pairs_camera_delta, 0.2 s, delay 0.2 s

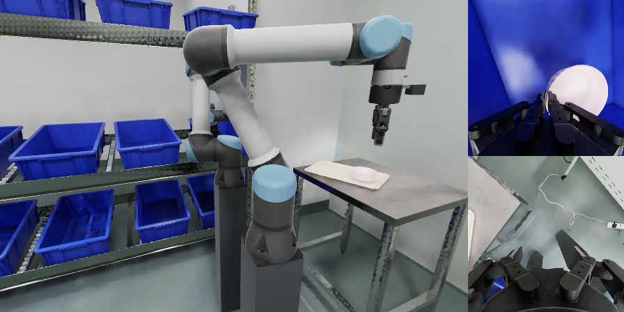R 425 -47 666, 1 96 28, -45 26 -85, 85. L -135 -88 1646, 12 88 46, 98 -18 8, 5. Camera 445, 0 -96 -28

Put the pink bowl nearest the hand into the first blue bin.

R: position x=+0 y=+0 z=+0 | L: position x=-1 y=+22 z=+7 rotation rx=-0.3 ry=+0.0 rz=-0.1 grip=-5
